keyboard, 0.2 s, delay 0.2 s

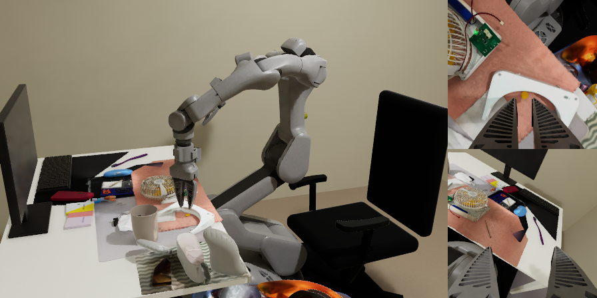R -134 593 2092, -72 63 -28, -60 -36 72, 118. L -142 764 1493, 0 100 1, 90 0 -44, 29. Camera 820, 0 34 94, 100 0 0

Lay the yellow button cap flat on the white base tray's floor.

-
